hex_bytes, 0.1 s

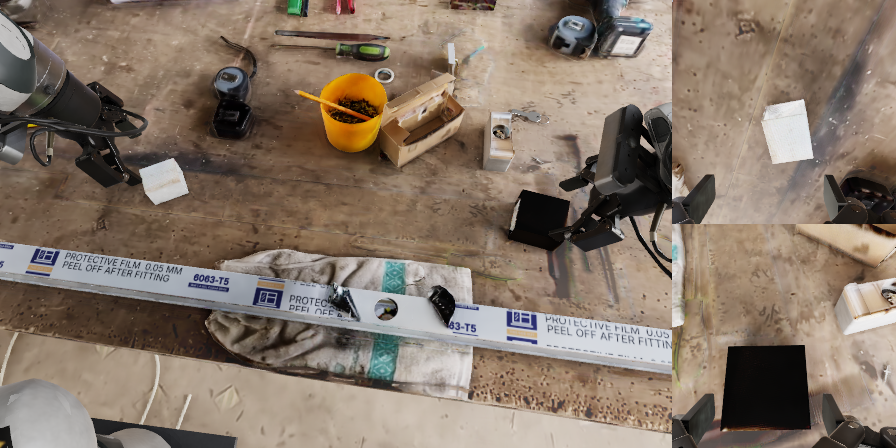R 317 645 337, -47 86 19, 37 0 93, 89. L -339 582 414, 26 96 5, -19 0 98, 89. Camera 698, -4 89 45, 100 5 0

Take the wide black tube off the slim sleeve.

80080080080080080000A80E80F8247EE7E97C9000
